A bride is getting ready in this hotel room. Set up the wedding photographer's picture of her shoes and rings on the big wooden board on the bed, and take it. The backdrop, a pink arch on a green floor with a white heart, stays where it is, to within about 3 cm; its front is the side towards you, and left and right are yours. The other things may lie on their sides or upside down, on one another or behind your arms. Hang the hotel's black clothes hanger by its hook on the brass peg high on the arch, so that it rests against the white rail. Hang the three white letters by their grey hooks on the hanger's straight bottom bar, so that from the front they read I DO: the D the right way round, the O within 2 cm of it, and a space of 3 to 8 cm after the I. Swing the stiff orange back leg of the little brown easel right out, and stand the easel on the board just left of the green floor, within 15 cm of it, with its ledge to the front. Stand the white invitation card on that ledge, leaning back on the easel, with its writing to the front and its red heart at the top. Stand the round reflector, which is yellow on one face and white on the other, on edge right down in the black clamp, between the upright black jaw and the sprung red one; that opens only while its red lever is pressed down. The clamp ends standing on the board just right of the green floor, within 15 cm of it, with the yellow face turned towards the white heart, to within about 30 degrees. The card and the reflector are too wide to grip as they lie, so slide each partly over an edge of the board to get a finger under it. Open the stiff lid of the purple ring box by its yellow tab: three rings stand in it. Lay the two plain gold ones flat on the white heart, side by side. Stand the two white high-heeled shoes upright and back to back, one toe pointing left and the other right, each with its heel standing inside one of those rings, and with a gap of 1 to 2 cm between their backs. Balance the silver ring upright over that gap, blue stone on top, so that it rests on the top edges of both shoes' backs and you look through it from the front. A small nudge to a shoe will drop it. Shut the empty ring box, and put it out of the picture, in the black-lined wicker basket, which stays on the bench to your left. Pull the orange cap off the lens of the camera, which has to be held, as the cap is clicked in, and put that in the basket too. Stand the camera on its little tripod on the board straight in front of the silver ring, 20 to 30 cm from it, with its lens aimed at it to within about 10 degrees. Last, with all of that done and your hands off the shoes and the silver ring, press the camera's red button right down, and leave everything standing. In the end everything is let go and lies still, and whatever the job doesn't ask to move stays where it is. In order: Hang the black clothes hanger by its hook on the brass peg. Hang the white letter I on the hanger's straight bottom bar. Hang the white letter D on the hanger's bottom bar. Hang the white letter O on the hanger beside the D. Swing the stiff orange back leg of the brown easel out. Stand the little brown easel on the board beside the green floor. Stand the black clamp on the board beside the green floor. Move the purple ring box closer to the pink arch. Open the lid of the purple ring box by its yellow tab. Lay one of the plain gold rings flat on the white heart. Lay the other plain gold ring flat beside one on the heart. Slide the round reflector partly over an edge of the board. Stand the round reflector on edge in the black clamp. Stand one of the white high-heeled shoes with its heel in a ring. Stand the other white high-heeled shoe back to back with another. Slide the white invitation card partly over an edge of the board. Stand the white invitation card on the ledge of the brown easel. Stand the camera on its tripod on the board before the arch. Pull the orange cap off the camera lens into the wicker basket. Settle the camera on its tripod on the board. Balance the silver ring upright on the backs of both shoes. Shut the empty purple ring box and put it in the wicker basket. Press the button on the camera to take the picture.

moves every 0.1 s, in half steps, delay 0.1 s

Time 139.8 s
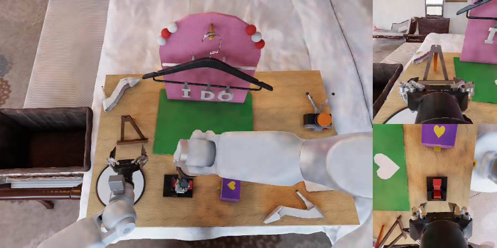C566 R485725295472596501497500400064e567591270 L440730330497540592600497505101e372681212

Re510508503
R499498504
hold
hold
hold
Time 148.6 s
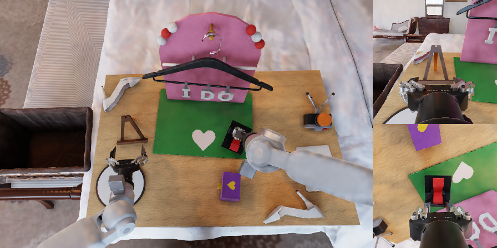C566 R545725338502583556410478536044e613620255 L440730330497540592600497505101e372681212

R550508504493540502490
R545504505493538502490
R544506502492536501490
R545506505492536501490
R544508502490538503490
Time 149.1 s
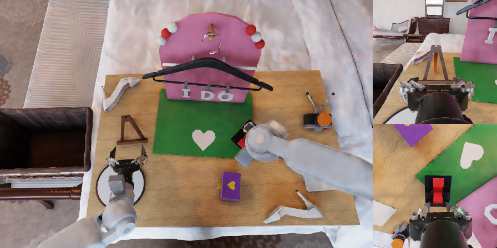C566 R557726338519587546428480567044e612623257 L440730330497540592600497505101e372681212

R546508500490538503490
R544508499490536503490e497520508
R544508496490536503490e497520508
R542512492489538504490
R542510492486538504490
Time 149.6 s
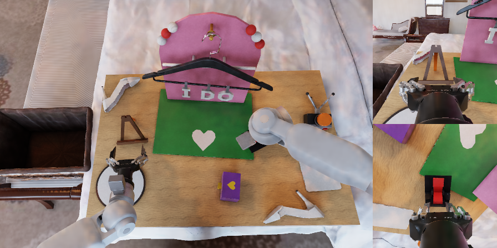C566 R568728337529591530456485588044e610626259 L440730330497540592600497505101e372681212

R541510494486538504490
R541510494489536504490
R539512490489532504490
R526508493492522504490e489484507
R519506495493518502490e488478508
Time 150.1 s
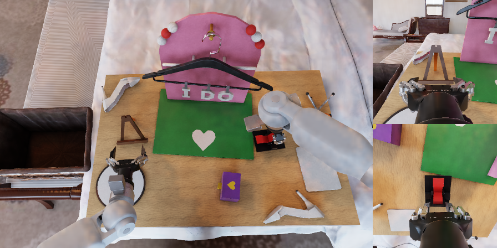C566 R576730335531594511486494599044e609628261 L440730330497540592600497505101e372681212

R524502496494518501490
R523504493493516502490
R519506492493514502490
R511504496496508502490e491480505
R509504495497508500490e487474507
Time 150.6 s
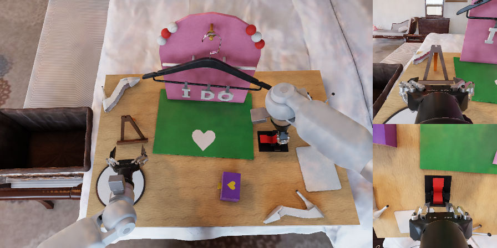C566 R580731334529596502499499600044e607626262 L440730330497540592600497505101e372681212

R518500496496510499490
R521502496494514501490
R514504496497510500490
R507506495e492486504
R502504497e492484504
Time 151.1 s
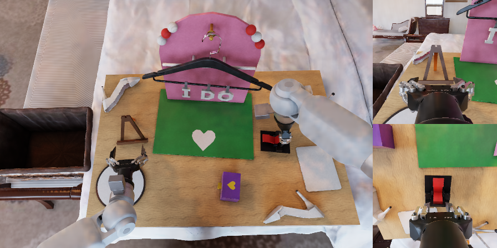C566 R582731333528596497508501600044e605623263 L440730330497540592600497505101e372681212

R506498499
hold
hold
hold
hold
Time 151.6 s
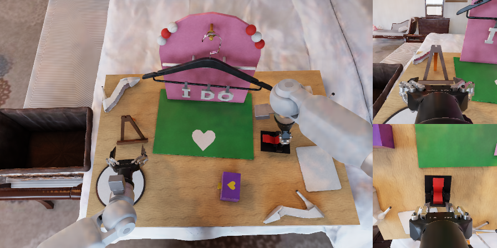C566 R583731333529596497508501600044e605621263 L440730330497540592600497505101e372681212

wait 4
R500512500
R498526499499498502490
R498522499
R498518499
R499518502e491490505
R499520502502500501490e489490507
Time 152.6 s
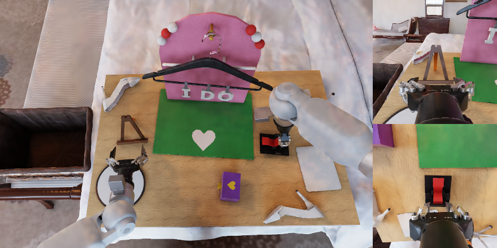C566 R582736332527596496507502600044e604623264 L440730330497540592600497505101e372681212

R505510504
R502510504
R500514503
R500512500
R499510502e491492505
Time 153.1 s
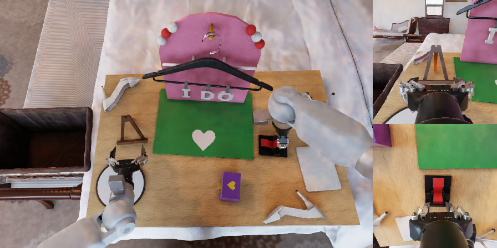C566 R583740332527596497507501600044e603623265 L440730330497540592600497505101e372681212

R500510503e489490507
R503504505
R503502505
R503502502
R503502502
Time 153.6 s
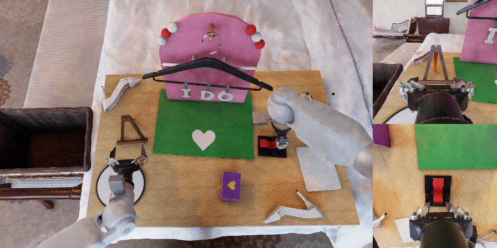C566 R582741332527596497507501600044e602622266 L440730330497540592600497505101e372681212

R503502502
R503502502
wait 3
R500502500499500502518
R500502500499500502518
R500500497500500500514
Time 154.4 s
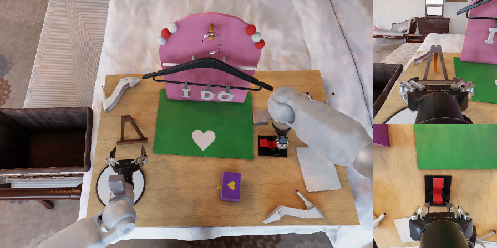C566 R583741332527596497507501600052e602622266 L440730330497540592600497505101e372681212

hold
hold
hold
hold
R499486502
R493476502
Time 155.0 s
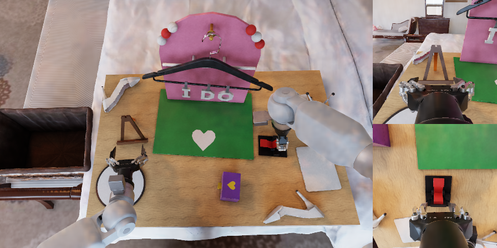C566 R583741332527596497507501600060e602621266 L440730330497540592600497505101e372681212

R488456503
R483442502
R481438505
R481444505e484452498
R486470502e487466500
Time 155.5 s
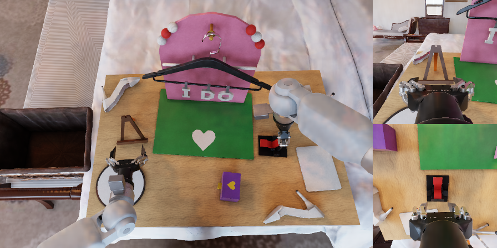C566 R580729332527596496507502600060e602615264 L440730330497540592600497505101e372681212

R498488503
hold
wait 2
R484494485501500508500
R470488471502500517500
R461484459503502525540
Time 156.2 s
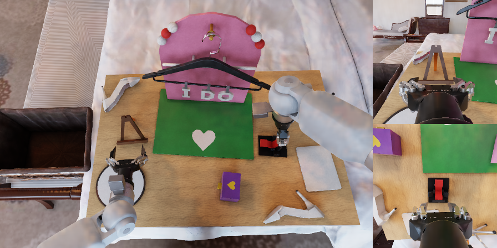C566 R577726331523597497506501600060e602611263 L440730330497540592600497505101e372681212

R452484451503502528540
R464488461502502520529e533486462
R463492460502502520510e529486464
R459492452503500522500
R460496450503502522500
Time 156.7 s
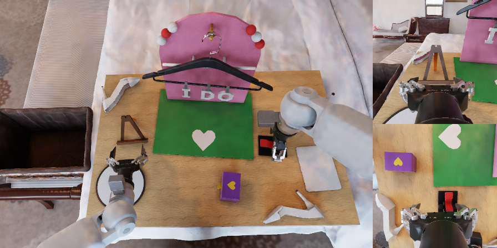C566 R566723320503600499508500600100e612610253 L440730330497540592600497505101e372681212

R455500451503502522500
R450504447503502525500
R454508446501502524500e531508458
R454512446501500524500e527508460
R455514447503500522500
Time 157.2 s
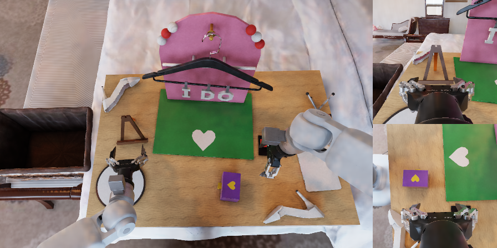C566 R554724308482598502509499600100e622614241 L440730330497540592600497505101e372681212

R457514448501502524500
R459518452500502523500
R465518460501502518500
R472516465500500516500
R476512473502500514500
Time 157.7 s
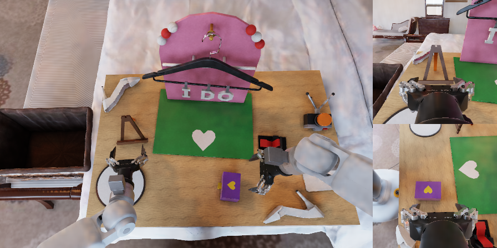C566 R544727297464593504510499599100e628619233 L440730330497540592600497505101e372681212

R485508483501502508500e506500489
R488508486499502507500e502496494
R490506487501500506500
R490508487499500507500
R490508487499500507500
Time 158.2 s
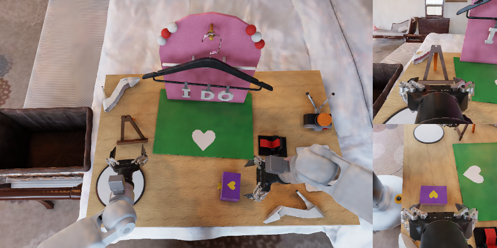C566 R540729293457590506510499599100e630621230 L440730330497540592600497505101e372681212

R493508489501502506500
R492508488501502506500
R493508487
R497506490
R500502497
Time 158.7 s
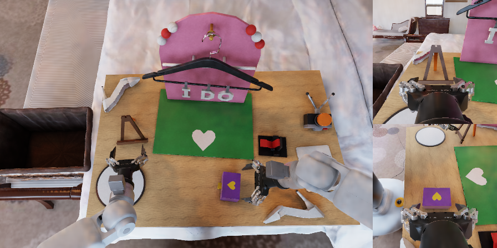C566 R538731291453588506511499599100e631623228 L440730330497540592600497505101e372681212

hold
hold
R490520500499500502500
R482538501
R477546500499500502500
R477542500
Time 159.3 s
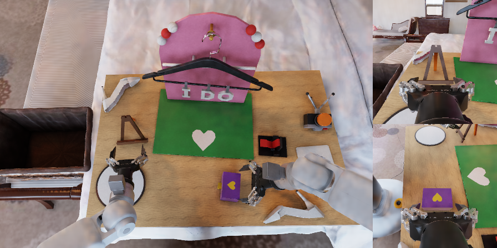C566 R535735291453588506511499599100e630624231 L440730330497540592600497505101e372681212

R482536501
R490520500
R492514501
R489514504
R489516501
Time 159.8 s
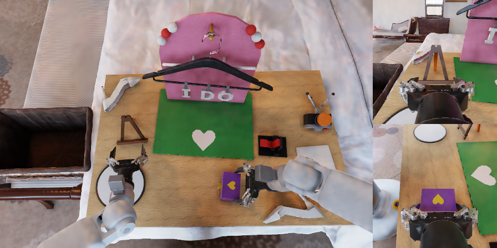C566 R532742291452588506511499599100e628628236 L440730330497540592600497505101e372681212

R490514503e498518506
R493508502e500514503
R494510501
R494512501
R492512501
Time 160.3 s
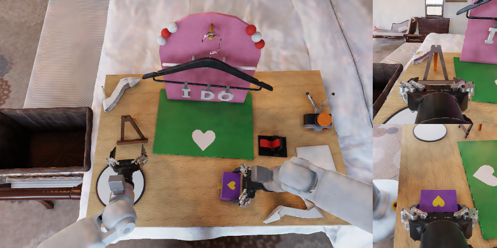C566 R530745292452588506511499599100e627630238 L440730330497540592600497505101e372681212

R493508502
R496502502499500502480
R499500502499502502480
R499500502500500500485
R500500500500500500488
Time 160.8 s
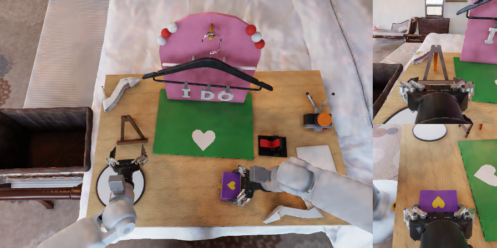C566 R529746292452587506512500599092e626631239 L440730330497540592600497505101e372681212

R500500500500500500488
R500500500500500500488
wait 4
R499486502
R499472502
R487456507502492501490
R477450510502486501490
R459454519503476500490
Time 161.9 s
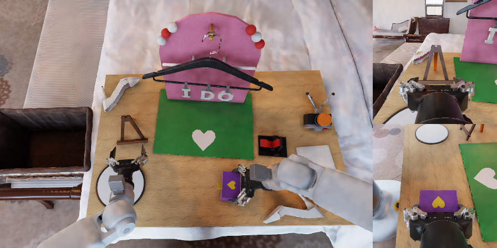C566 R528741291452588503508501600092e626629240 L440730330497540592600497505101e372681212

R449462523503470500490
R438470527503466500490e453494565
R435476527503466500490e447500570
R455486521502480501490
R455490518502478501490
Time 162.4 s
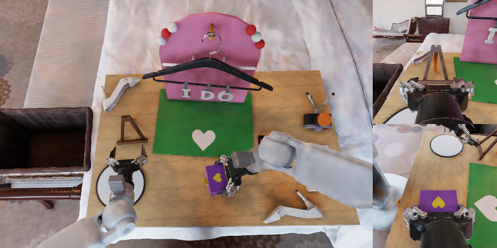C566 R515734295453588492482500598092e616626253 L440730330497540592600497505101e372681212

R443492521500470500490
R451492520502478501490
R453496521502478501490
R443500521500470500490
R448496520501478498490
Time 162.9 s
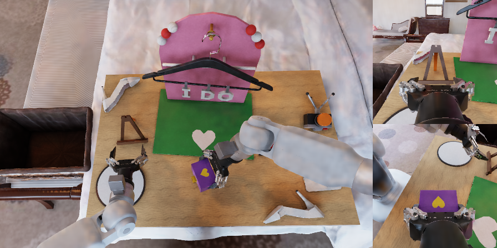C566 R503732298455587481461500592092e604626264 L440730330497540592600497505101e372681212

R451502520501478498490e446520536
R449506519500474500490e439528538
R449504516500480503490
R463506514502482501490
R469506514500482500490
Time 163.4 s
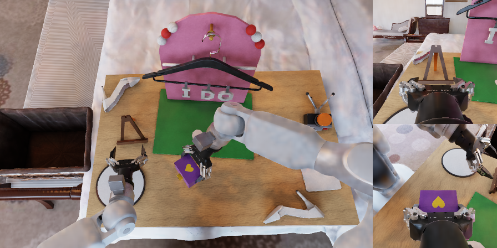C566 R492733302460588472442500582092e589630274 L440730330497540592600497505101e372681212

R467506512500484500490
R473506512502488501490
R483502509502492501490e481520508
R487502507500492500490e485522506
R483502505499492502490
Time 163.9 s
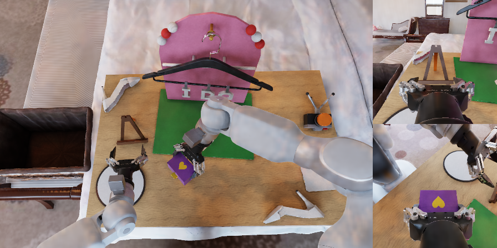C566 R487735304464588468433500574092e580634278 L440730330497540592600497505101e372681212

R482504504500492500490
R483502505500492500490
R483502505502492501490
R488502506
R495500503
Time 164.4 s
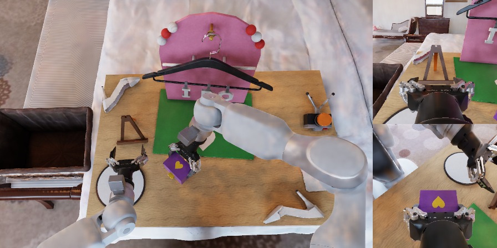C566 R484736305466588466428500570092e575636280 L440730330497540592600497505101e372681212

R498498503
hold
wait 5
R498512499496498502490
R497524498492498507490
R497522498493502505490
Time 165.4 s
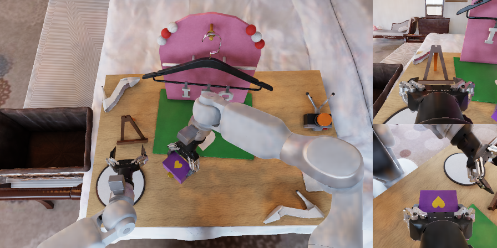C566 R483737305465587464427499569092e574638280 L440730330497540592600497505101e372681212

R498520499496502502490
R498518499496500505490
R498520496496500505490
R500516497
R500514500497500500490e500522497
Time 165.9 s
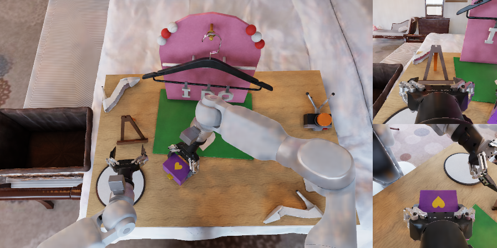C566 R482742305462584461427499569092e573643280 L440730330497540592600497505101e372681212

R500516500e500524497
R497514498
R500510497
R498510499
R500508500
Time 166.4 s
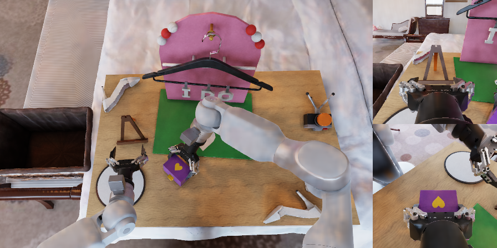C566 R482744305462584460427500569092e573646280 L440730330497540592600497505101e372681212

R498506499
hold
hold
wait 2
R503502500499502502514
R503500500499500502509
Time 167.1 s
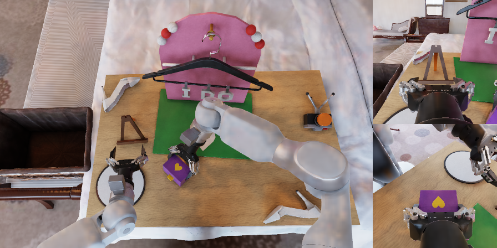C566 R482745305462583460427500569093e572647280 L440730330497540592600497505101e372681212

R502500501500500500507
hold
hold
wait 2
R505490504
R510480510
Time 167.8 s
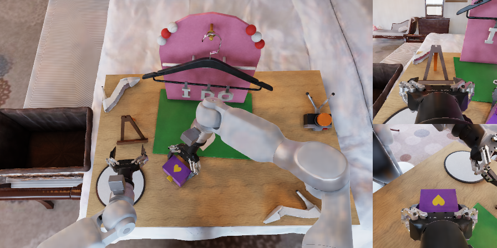C566 R482745305462583460427500569100e573647280 L440730330497540592600497505101e372681212

R519462521
R526450528
R526448531
R523452529
R515472517
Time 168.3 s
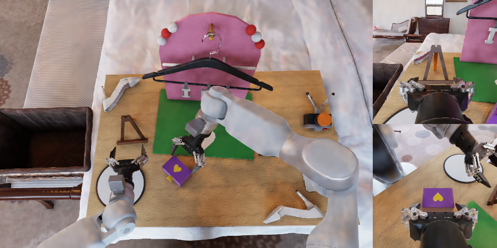C566 R487735309462583460427500568100e575642280 L440730330497540592600497505101e372681212

R508490509
hold
hold
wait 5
R510500497499510504500 L511494486497510500500
R519500492499518507500 L521488473496518502500
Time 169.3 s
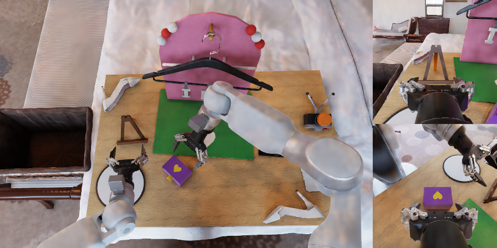C566 R488733311461583461428499570100e577641279 L440730330498540592600497504101e372679212

R534500486500526510500 L530480455495528503460
R533498481499528514500 L539480444493534502460
R537500479499530514474 L542482441493534502460
R533502478500530513474 L543488440492532504473
R521500481500520510481 L532494454493524502485
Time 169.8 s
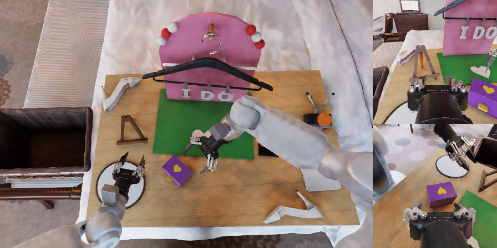C566 R496733309444578473448492585086e597642270 L449726318520545587598498478055e363657215

R518500481500518510495 L532498454494524501494
R519500482500524513500 L536502445493530502500
R522504482497522510500 L531504451495524503500
R518504481497522510500 L531508451493524502500
R515502481500526513500 L540512440492530501500
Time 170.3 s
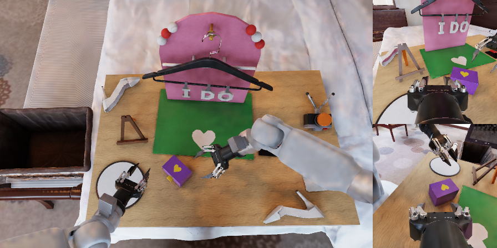C566 R501733306432572485467488594074e611644258 L457725305539550578590498456045e360637223

R516504480498520509500 L527512453495524503500
R513506477498522509500 L527518453495524503500
R512506479500530513500 L536522445493532502500
R513508477498520509500e534522448 L519518464493520502500
R509508476498520509500e528524448 L509516476495514503500
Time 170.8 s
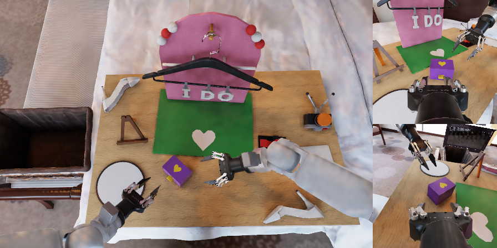C566 R505734302424565502490486599074e622647244 L466729293555554563577497436045e361627229

R504504482502528514500 L519518469496518502500
R509514469498532516500 L509512482499512502500
R505512468498534516500 L500506497
R501512467498534516500
R497514465498532516500
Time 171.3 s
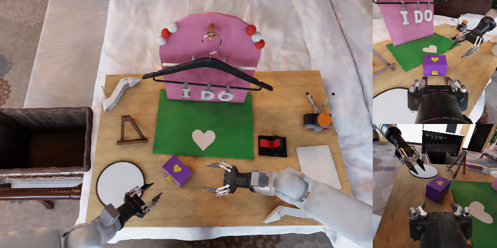C566 R507736299420555524520486597074e629652230 L468731288560556557571496429045e362626230

R493516467498532516500
R489518468498532516500
R483518466496532518500
R482518468496530515500e495544471
R486514473495518509500e496532479
